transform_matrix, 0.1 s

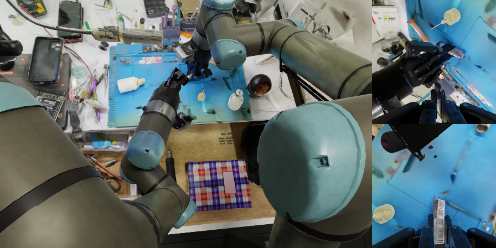R 622 -64 17, -9 16 -98, 87 49 0, 17. L 571 -2 124, 85 -29 -43, -12 69 -72, 6. Camera 193 42 776, 32 -9 -94, -9 -99 6
right matrix: -0.478 0.874 -0.088 0.622 0.860 0.486 0.155 -0.064 0.178 -0.002 -0.984 0.017; gripper: 0.017
left matrix: -0.504 -0.125 0.854 0.571 -0.666 0.686 -0.293 -0.002 -0.550 -0.716 -0.429 0.124; gripper: 0.006

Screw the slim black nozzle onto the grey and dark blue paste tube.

right matrix: -0.435 0.898 -0.073 0.620 0.882 0.441 0.166 -0.065 0.181 0.008 -0.983 0.027; gripper: 0.000
left matrix: -0.504 -0.124 0.855 0.570 -0.666 0.685 -0.293 -0.002 -0.550 -0.718 -0.428 0.124; gripper: 0.000
